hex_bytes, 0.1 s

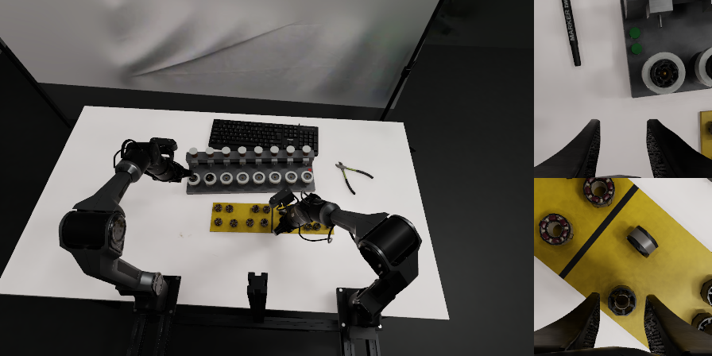R 93 926 374, -16 96 22, 80 0 61, 33. L -290 844 490, 3 97 25, 100 0 -10, 33. Camera 983, 2 86 50, 100 -2 0

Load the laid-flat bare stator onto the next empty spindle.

80A8177F67FA7EC81AABC800800800800800800AB4
